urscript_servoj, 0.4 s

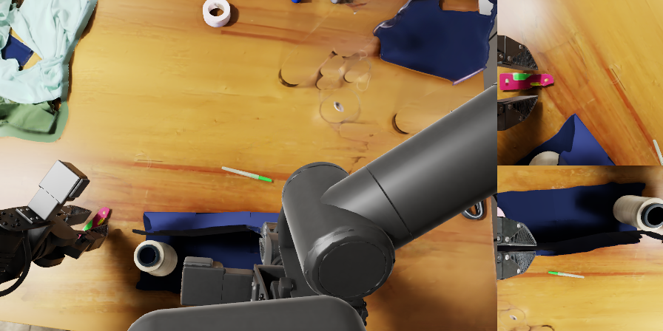R joints -111 -25 107 -147 -143 49 -71, 227 -42 149, 37 11 -92, 93 -8 36, 9. L joints 43 84 22 -143 90 57 24, 256 255 25, 26 -22 -94, -62 -79 2, 37. Camera 149 0 845, 25 -2 -97, 0 -100 2
servoj([-1.9330, -0.4437, 1.8745, -2.5591, -2.4919, 0.8574, -1.2385]) # right
rq_move(234) # right
servoj([0.7555, 1.4643, 0.3919, -2.5007, 1.5653, 0.9927, 0.4106]) # left
rq_move(168) # left

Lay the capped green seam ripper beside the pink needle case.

rq_move(255) # right
servoj([0.7014, 1.7914, 0.4330, -2.4228, 1.7061, 0.8724, 0.3302]) # left
rq_move(166) # left
